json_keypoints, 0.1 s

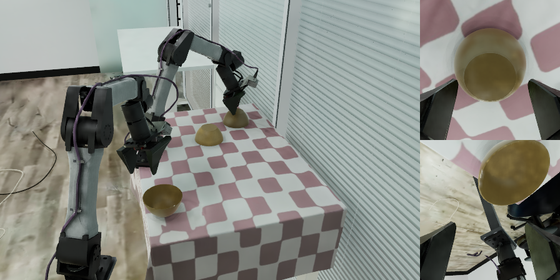R 62 25 132, 25 -12 -96, 88 -39 28, 86. L 322 605 75, 51 -7 -86, -13 -99 1, 87. Camera 336 -804 725, -8 86 -50, 100 9 0
{"right": {"points": [31.2, 39.6, 247.0, 15.3, 45.9, 117.0, 107.9, 4.3, 146.7]}, "left": {"points": [260.8, 613.8, 178.1, 314.7, 552.2, 75.5, 328.9, 657.7, 74.9]}}

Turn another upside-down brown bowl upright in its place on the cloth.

{"right": {"points": [31.1, 39.5, 246.9, 14.9, 46.0, 116.8, 108.3, 4.0, 146.8]}, "left": {"points": [262.0, 616.3, 169.5, 316.1, 554.6, 67.0, 329.9, 660.3, 66.1]}}
